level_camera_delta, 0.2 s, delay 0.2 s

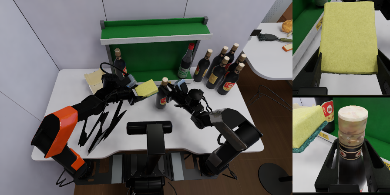R 102 638 483, -66 7 75, 75 1 66, 27. L -4 631 436, 82 38 42, 45 0 -89, 63. Camera 838, 2 84 54, 100 -2 0

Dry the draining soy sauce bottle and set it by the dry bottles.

R500465499502500501473 L501500500500500500460
